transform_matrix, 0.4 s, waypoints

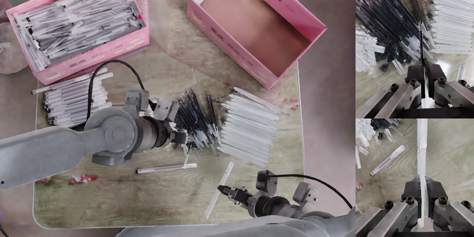R 138 -85 58, 36 48 -80, -47 -65 -60, 9. L 266 -30 81, -4 -50 -86, -31 -81 49, 3. Camera 139 20 1204, 16 -3 -99, -17 -99 0
right matrix: 0.806 -0.471 0.359 0.138 -0.592 -0.646 0.483 -0.085 0.004 -0.601 -0.799 0.058; gripper: 0.009
left matrix: 0.949 -0.313 -0.044 0.266 -0.292 -0.814 -0.503 -0.030 0.121 0.490 -0.863 0.081; gripper: 0.003

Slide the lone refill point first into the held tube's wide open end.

right matrix: 0.721 -0.631 0.286 0.207 -0.693 -0.659 0.293 -0.086 0.004 -0.409 -0.912 0.066; gripper: 0.000
left matrix: 0.876 -0.388 -0.285 0.184 -0.474 -0.591 -0.652 0.025 0.084 0.707 -0.702 0.081; gripper: 0.000
